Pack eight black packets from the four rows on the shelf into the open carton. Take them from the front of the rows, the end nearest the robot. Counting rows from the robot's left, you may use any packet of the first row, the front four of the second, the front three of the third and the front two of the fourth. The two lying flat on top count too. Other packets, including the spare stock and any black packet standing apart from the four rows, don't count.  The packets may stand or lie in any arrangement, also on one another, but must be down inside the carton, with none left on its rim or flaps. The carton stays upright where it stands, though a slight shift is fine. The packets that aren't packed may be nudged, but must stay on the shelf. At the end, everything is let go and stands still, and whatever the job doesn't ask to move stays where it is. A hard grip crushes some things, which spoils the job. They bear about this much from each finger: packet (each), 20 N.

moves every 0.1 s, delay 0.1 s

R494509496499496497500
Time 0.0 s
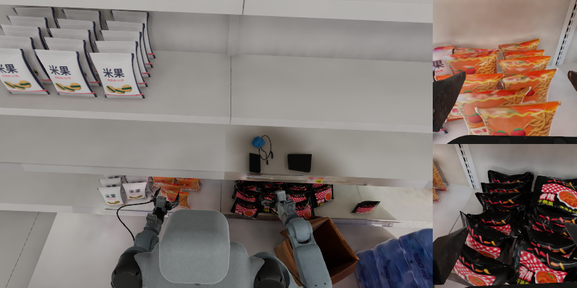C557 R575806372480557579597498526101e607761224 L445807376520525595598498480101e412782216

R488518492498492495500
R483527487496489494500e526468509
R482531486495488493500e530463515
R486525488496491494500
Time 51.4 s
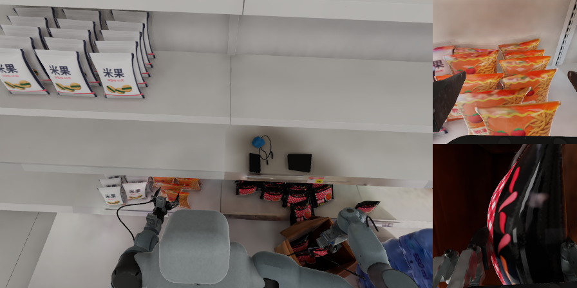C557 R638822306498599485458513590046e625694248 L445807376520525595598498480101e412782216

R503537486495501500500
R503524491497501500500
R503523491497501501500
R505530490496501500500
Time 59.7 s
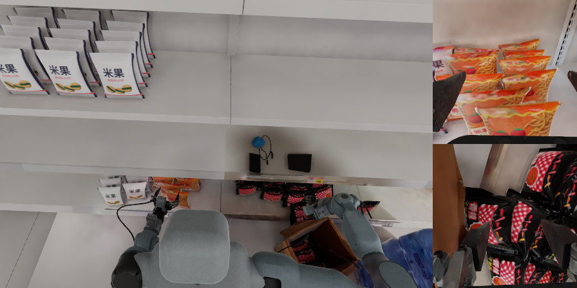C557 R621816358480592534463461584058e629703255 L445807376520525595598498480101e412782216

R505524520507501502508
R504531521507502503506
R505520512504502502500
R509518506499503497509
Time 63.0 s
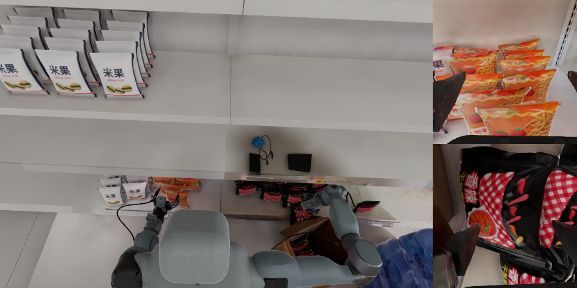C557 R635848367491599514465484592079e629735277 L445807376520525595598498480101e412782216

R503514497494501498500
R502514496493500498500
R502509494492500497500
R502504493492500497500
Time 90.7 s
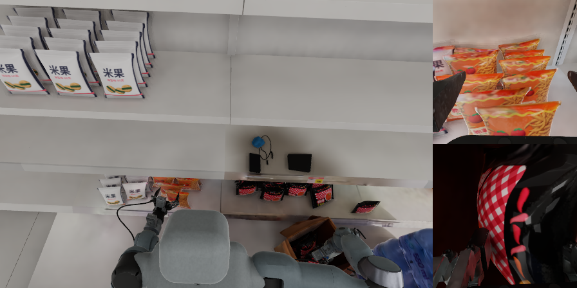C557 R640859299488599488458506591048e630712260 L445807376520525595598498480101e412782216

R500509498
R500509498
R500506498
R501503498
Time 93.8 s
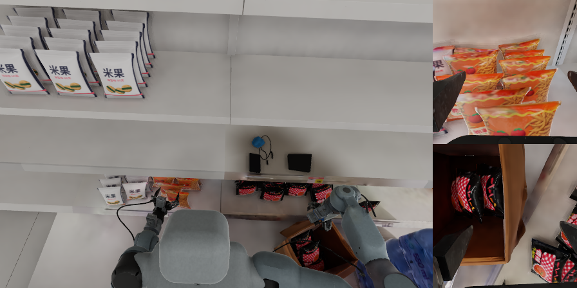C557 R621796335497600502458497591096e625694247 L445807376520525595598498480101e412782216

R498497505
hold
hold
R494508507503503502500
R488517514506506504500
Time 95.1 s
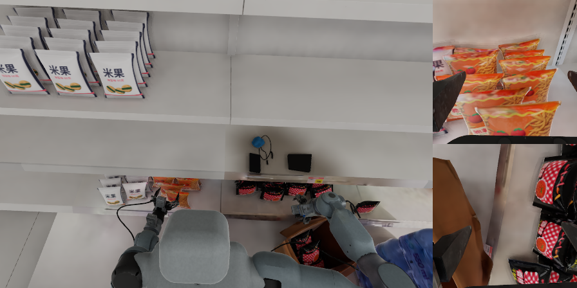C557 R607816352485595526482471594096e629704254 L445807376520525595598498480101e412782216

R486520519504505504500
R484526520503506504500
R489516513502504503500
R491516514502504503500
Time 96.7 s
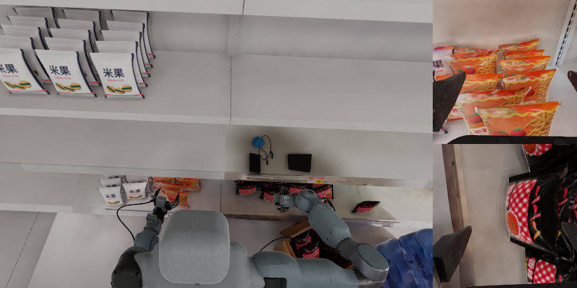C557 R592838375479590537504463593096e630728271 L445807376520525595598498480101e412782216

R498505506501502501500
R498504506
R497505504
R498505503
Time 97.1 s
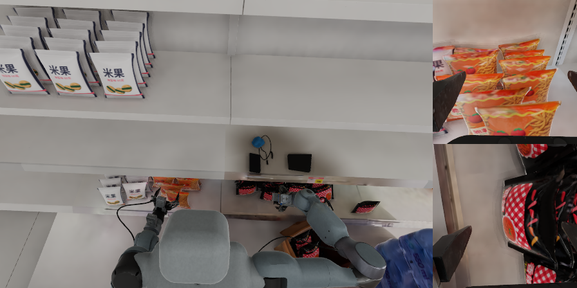C557 R591840377479590538506462592096e630730272 L445807376520525595598498480101e412782216

R499503502
hold
hold
hold
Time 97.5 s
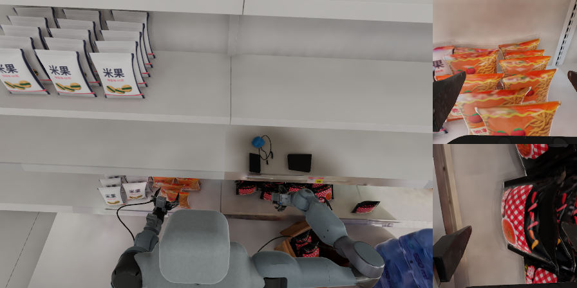C557 R591840377479590538507462592096e629732274 L445807376520525595598498480101e412782216

R500502507499500501494
R499504515498500501494
R499504521499500500489
R500502523499500500492
R501505521498500501489
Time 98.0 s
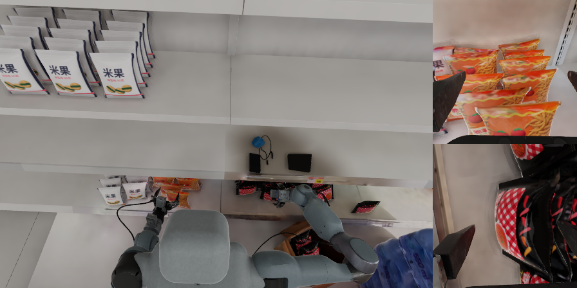C557 R590843384478591535506466594084e628737279 L445807376520525595598498480101e412782216

R501506521499500501493
R502504513500501500495
R501506505
R501509501
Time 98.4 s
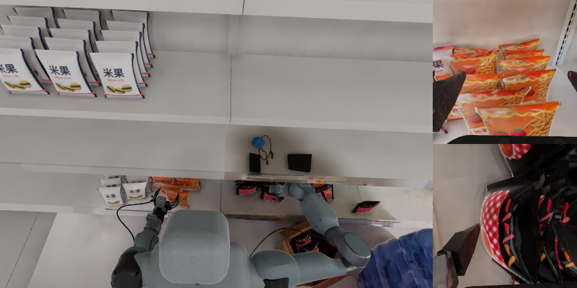C557 R590845389478591535507466594079e626741283 L445807376520525595598498480101e412782216

R500511499
R500508498
R500507498
R499507499
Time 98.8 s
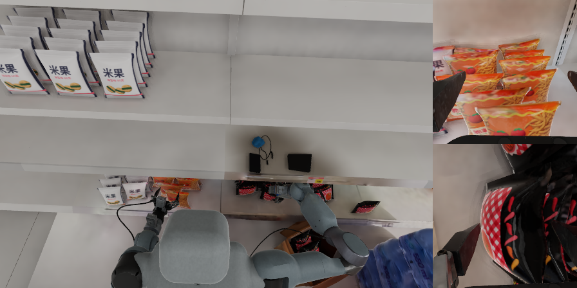C557 R590848388478591535507466594079e626743283 L445807376520525595598498480101e412782216

R499508498499499500500
R499508498
R500506498
R500503499
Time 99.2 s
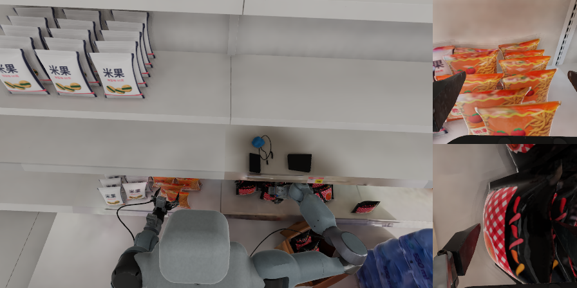C557 R590851388478591534507467594079e625743284 L445807376520525595598498480101e412782216

hold
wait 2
R499502495499500501500
R499503490498500501500
R501506488497500500500
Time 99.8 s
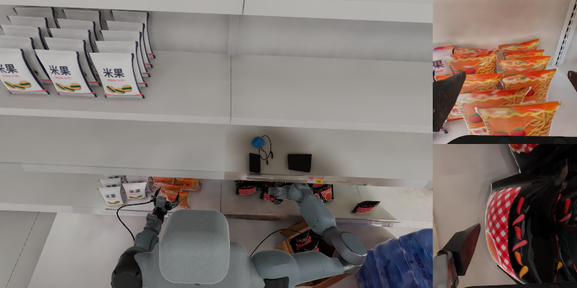C557 R590852387477592533507468594079e625744284 L445807376520525595598498480101e412782216

R502508489497500500500
R503513493496500500500
R504515496496500500500
R503510499
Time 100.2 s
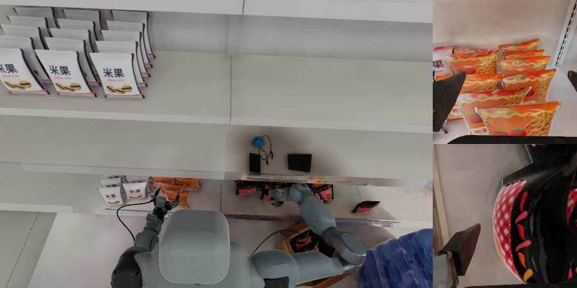C557 R590856384477593528506472596079e625745284 L445807376520525595598498480101e412782216

R504508500498501500500
R503508500
R502508500498500500500
R503507500
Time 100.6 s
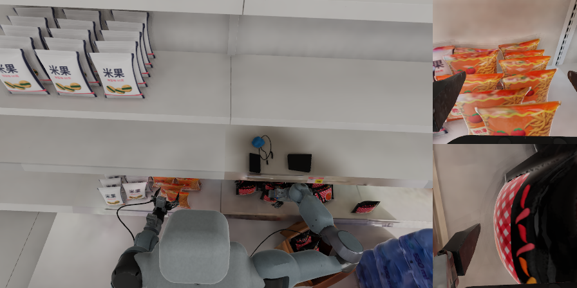C557 R591859384477594526507475596079e624747286 L445807376520525595598498480101e412782216

R502505500
R502502499499500500494
R501500500499500500494
R501499500500500500489
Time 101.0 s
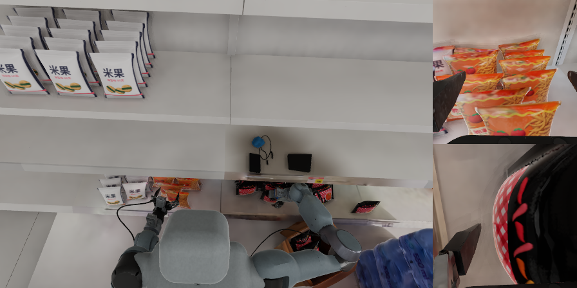C557 R592861384477594525507476597074e623747287 L445807376520525595598498480101e412782216

R501498500500500500489
R501498500500500500489
R501498500500500500489
R501498500500500500489
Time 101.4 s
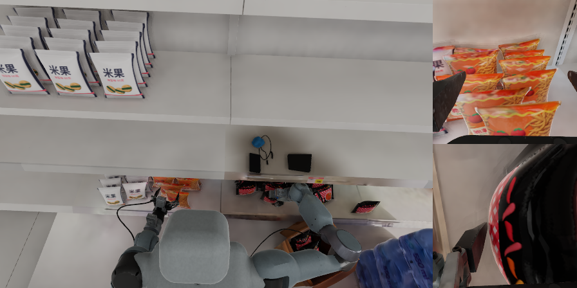C557 R592860384477594525507476597061e623747287 L445807376520525595598498480101e412782216

R501497500500500500489
R501497500500500501489
R501497500500500501489
R502497501500500500489
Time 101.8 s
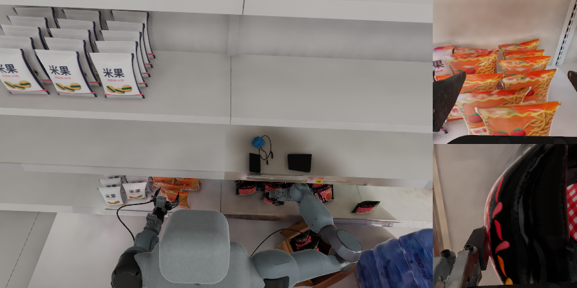C557 R592860383476594525507476597049e624747287 L445807376520525595598498480101e412782216

R501497501500500500489
R501497502500500500489
R501497502500500500489
R501497502501501500489
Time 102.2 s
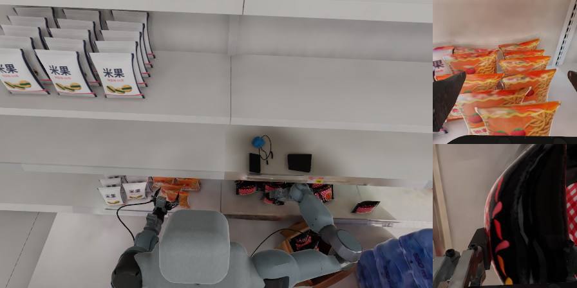C557 R592859383476594525507476597044e624747287 L445807376520525595598498480101e412782216

R501498501501501500494
R500499500500500500494
R500500500500500500494
R500500501500500500504
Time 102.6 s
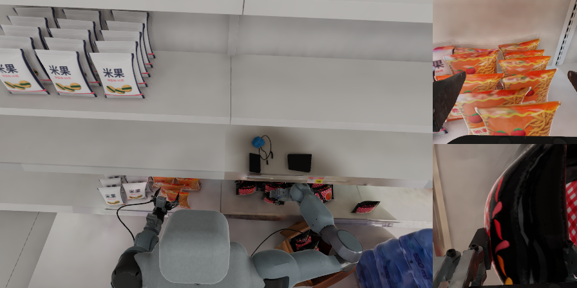C557 R593859383477594525507476597044e624746286 L445807376520525595598498480101e412782216

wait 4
R500491496
R500482492501499500500
R501470481502496500500
R500465472503494500500
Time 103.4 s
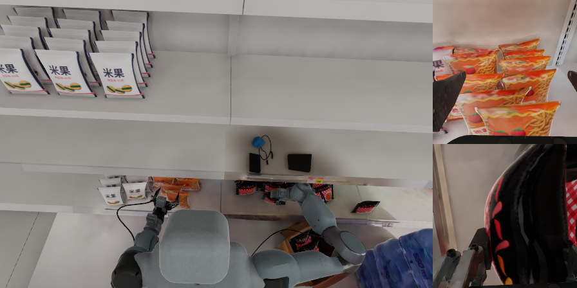C557 R594851379476593526504474596044e627738280 L445807376520525595598498480101e412782216

R500460466503493500500
R498459464503492500500
R501458465503492499500
R504458466503492499500
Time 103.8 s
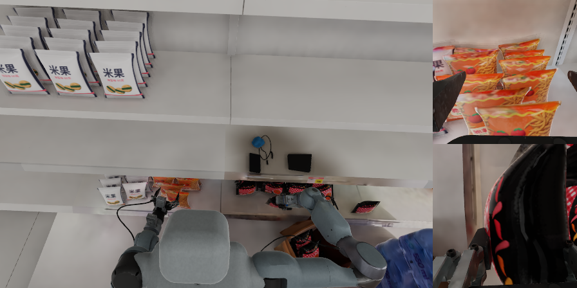C557 R595836367474593528495470595044e630725269 L445807376520525595598498480101e412782216

R513458470501492497500
R521460473499492495500
R529461479498492493500
R534462482497493492500
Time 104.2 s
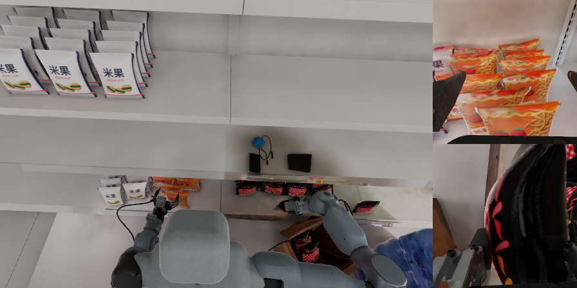C557 R605818355478595523481472594044e630709257 L445807376520525595598498480101e412782216

R536462484497494491500
R537462484497494491500
R534464478497493492500
R532465473497493493500
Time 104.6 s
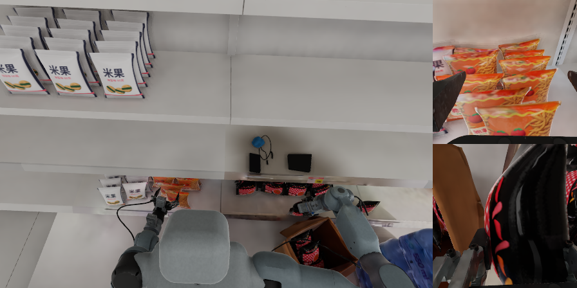C557 R618805348486597518470479593044e628701251 L445807376520525595598498480101e412782216

R523474472497494494500
R513483478497496497500
R506489481498497498500
R506491485499497498500
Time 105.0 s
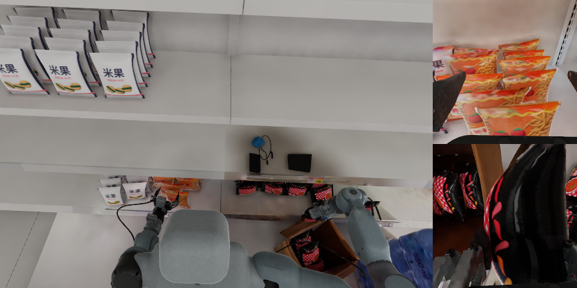C557 R625797339491599514463484591045e624694245 L445807376520525595598498480101e412782216

R505493487499498499500
R502497492
R502498493499499499500
R502498492
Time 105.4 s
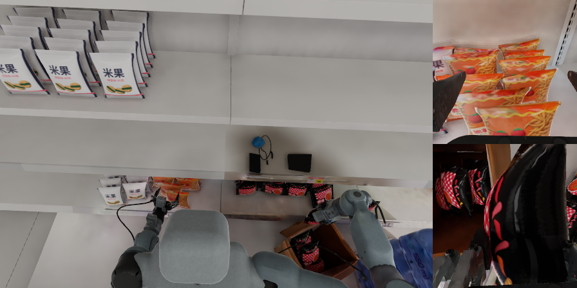C557 R626795336492599513460485590045e623691242 L445807376520525595598498480101e412782216

R503497492
R503497492499499500500
R502497492
R502497492499499499500
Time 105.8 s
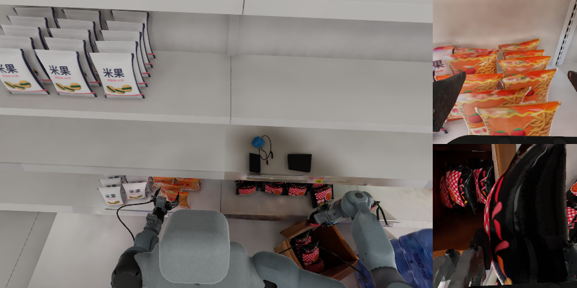C557 R627793334492599512458486590045e622690241 L445807376520525595598498480101e412782216

R502498494
R500500497
hold
hold
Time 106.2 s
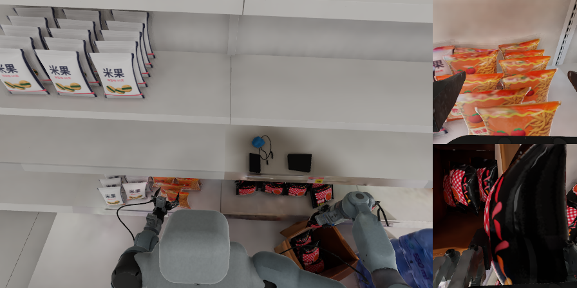C557 R628793332493599511458487590045e621689239 L445807376520525595598498480101e412782216

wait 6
R503505489498500500508
R506509478496500499500
R508513470494501499500
R508514468494500499500
R508514467494500499500
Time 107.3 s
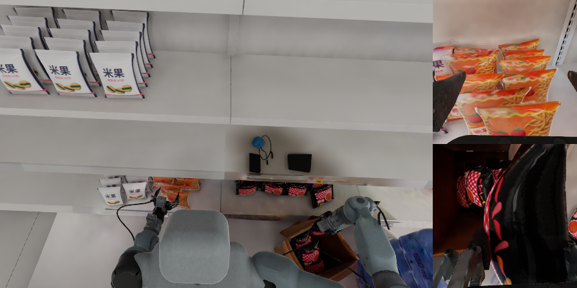C557 R631797322495600505458494590046e619686238 L445807376520525595598498480101e412782216

R508514467494500499500
R508516467494500499500
R508516467494500499500
R504510479496500500500
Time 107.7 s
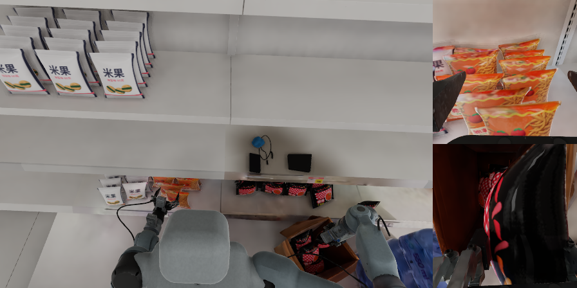C557 R636803308497600496457503590046e618684237 L445807376520525595598498480101e412782216

R504515483495501500500
R506523481493501500500
R507529475492501500500
R505517484495501500500
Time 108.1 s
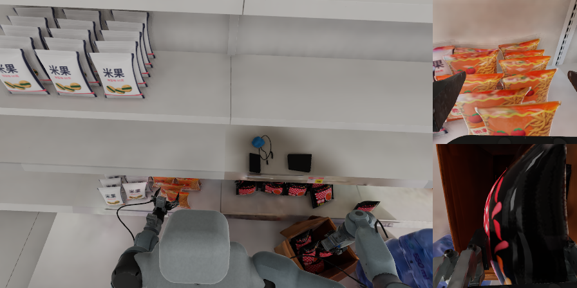C557 R638812300498599487458511590046e620686240 L445807376520525595598498480101e412782216

R504520490495501501500
R505528491493501500500
R505535486491501500500
R504521491494501500500
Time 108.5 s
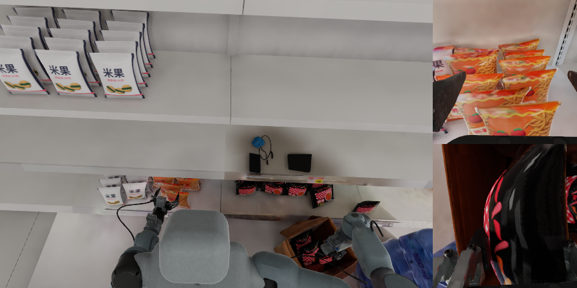C557 R639822296497597478458519589046e624691246 L445807376520525595598498480101e412782216

R504522493495501500500
R504530494495501500500
R502538491494501501500
R503523494496501500500
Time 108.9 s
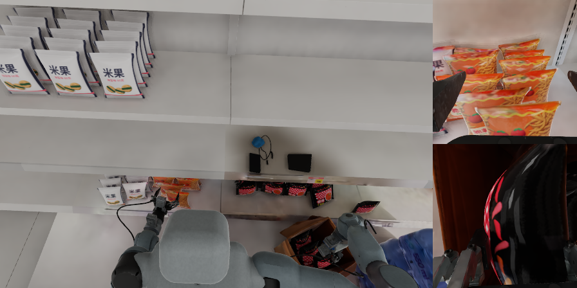C557 R640833294497596471459525588046e627699252 L445807376520525595598498480101e412782216

R503523497
R503530499
R500538497498500501500
R501523498
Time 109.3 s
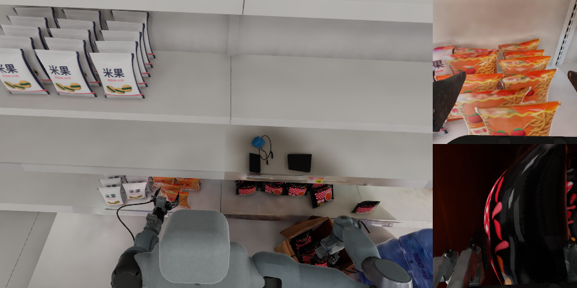C557 R641844293497595469459527587046e629706257 L445807376520525595598498480101e412782216

R501521499
R502524500
R499527499
R501519499
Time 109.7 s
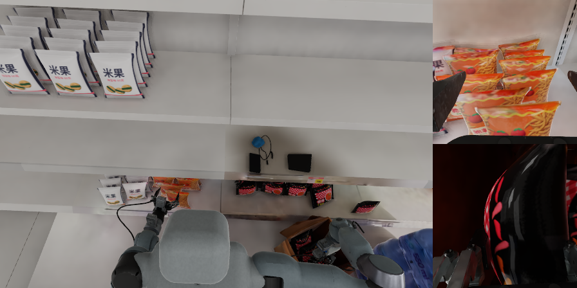C557 R641853293497595469459527587046e630712261 L445807376520525595598498480101e412782216

R502515499
R501513499
R500512500
R500509500
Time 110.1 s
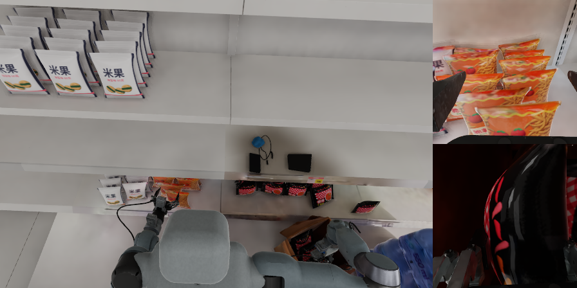C557 R641857293497595469459527587046e631715263 L445807376520525595598498480101e412782216

R501508500
R501508499
R500509499
R500509499
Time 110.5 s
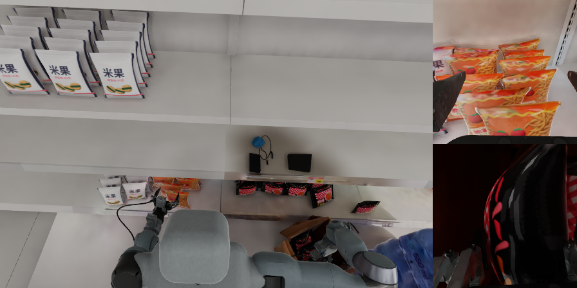C557 R641860293497595469459527587046e631717264 L445807376520525595598498480101e412782216

R500506500
R501503500
hold
hold
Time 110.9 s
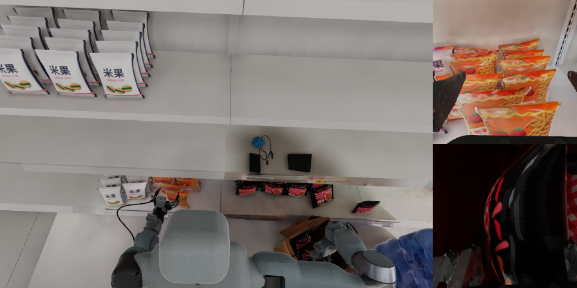C557 R641861293497595469459527587046e631718264 L445807376520525595598498480101e412782216

hold
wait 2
R500500500500500500514
R500499500500500500511
R500487500500500500508
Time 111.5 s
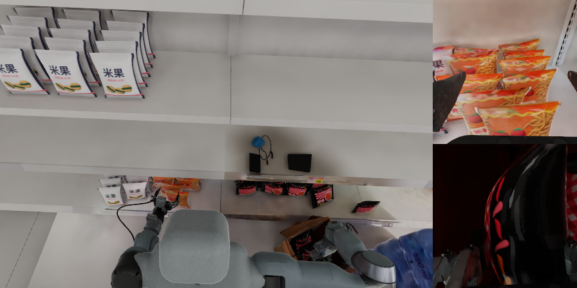C557 R641862293497595469459527587056e631717263 L445807376520525595598498480101e412782216

R500475500
R499459504503500500500
R496450506505500500500
R496444509509499499500
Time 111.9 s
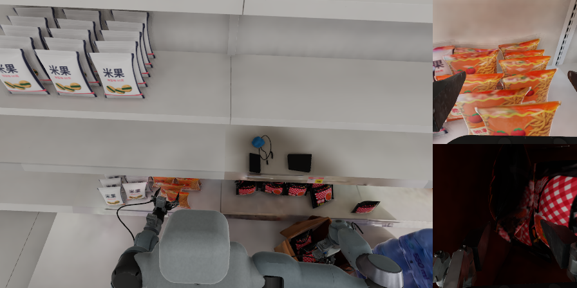C557 R642844294497596473460523589057e628704256 L445807376520525595598498480101e412782216

R493444512512498500500
R491445514513498500500
R489446516513498500500
R485452525511498500508
